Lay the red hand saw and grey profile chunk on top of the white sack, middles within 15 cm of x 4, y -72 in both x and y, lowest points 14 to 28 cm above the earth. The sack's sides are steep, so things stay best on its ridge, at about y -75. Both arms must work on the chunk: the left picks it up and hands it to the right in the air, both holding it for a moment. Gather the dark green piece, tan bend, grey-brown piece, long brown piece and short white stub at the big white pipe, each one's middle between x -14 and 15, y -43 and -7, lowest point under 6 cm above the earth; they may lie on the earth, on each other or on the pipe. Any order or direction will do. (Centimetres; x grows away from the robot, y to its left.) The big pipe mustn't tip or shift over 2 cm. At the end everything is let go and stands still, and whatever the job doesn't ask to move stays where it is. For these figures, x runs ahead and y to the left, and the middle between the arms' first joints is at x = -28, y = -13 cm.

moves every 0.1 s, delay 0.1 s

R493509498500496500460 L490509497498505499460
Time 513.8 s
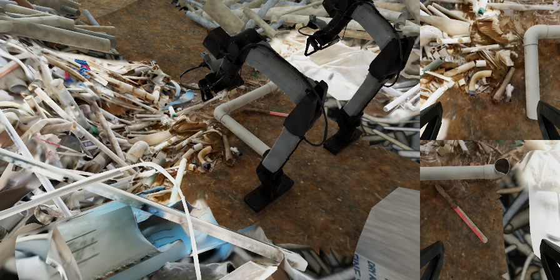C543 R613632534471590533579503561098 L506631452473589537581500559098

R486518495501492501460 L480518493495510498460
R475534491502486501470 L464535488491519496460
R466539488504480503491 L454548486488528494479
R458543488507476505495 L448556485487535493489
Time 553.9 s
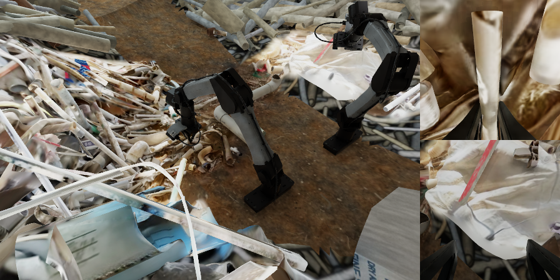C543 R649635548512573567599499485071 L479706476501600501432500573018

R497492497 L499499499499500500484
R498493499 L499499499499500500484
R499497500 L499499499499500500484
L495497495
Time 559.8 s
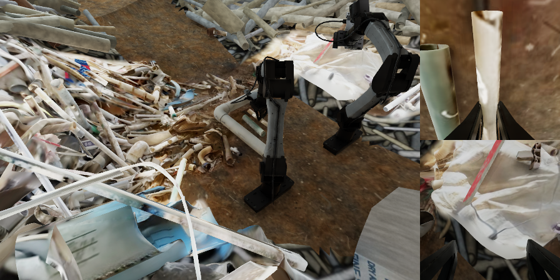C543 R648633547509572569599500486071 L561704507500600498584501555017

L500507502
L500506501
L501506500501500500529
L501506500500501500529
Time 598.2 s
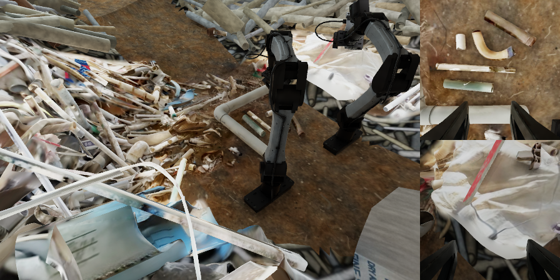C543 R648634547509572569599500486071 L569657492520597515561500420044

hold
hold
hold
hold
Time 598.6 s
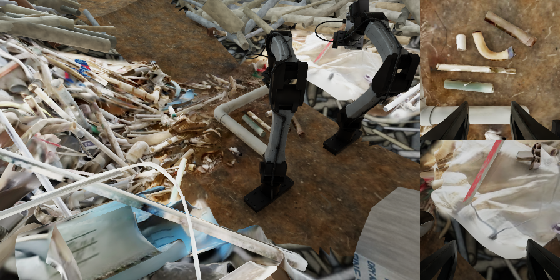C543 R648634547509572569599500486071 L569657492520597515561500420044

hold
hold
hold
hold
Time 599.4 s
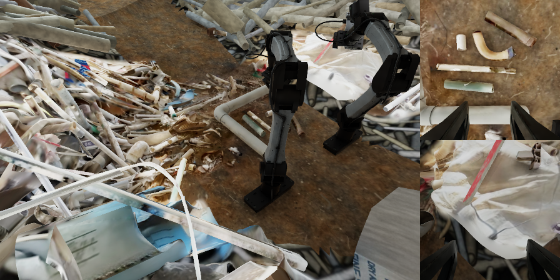C543 R648634547509572569599500486071 L569657492520597515561500420044

done
